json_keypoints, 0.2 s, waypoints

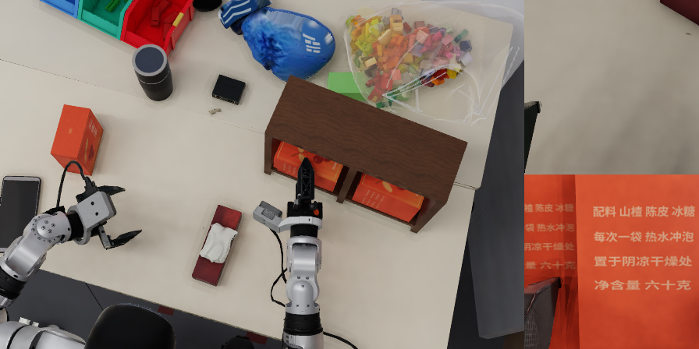R 428 -139 169, 96 27 -1, 1 1 100, 69. L 278 156 91, 58 -60 -56, -75 -66 -6, 81. Camera 42 -174 1392, 28 8 -96, 30 -95 0
{"right": {"points": [312.6, -171.2, 170.1, 427.7, -139.2, 124.2, 428.4, -138.1, 213.5]}, "left": {"points": [208.9, 227.6, 157.4, 240.3, 122.2, 87.8, 315.6, 188.9, 93.7]}}

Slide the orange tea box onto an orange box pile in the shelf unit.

{"right": {"points": [297.5, -169.6, 171.4, 412.7, -137.2, 125.3, 413.2, -136.4, 215.5]}, "left": {"points": [197.3, 249.6, 157.7, 245.6, 147.2, 93.1, 311.3, 224.6, 99.5]}}
